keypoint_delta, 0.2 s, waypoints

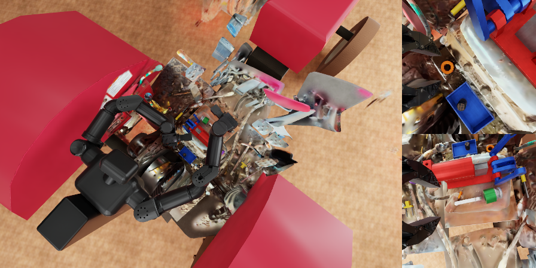R 139 1345 228, -4 100 -6, 78 6 62, 65. L -184 1502 176, -1 100 3, 12 3 -99, 56. Camera 1586, 0 99 15, 100 0 0

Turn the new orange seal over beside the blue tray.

R500500500497499497504500503 L498507501500498490504502500
